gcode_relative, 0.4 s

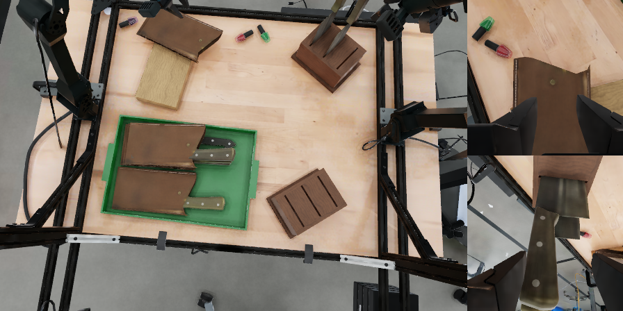R 210 -304 300, 32 39 -86, -83 56 -5, 47. L 249 174 182, -24 -51 -82, -91 42 0, 28. Camera -298 0 967, 20 1 -98, 8 -100 1

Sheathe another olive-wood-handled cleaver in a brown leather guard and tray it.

T1 G91 G1 X6.6 Y-3.6 Z2.4 A1.0 B0.0 C-2.5 S47.9
T2 G91 G1 X0.0 Y0.0 Z0.0 A0.0 B0.0 C0.0 S27.8
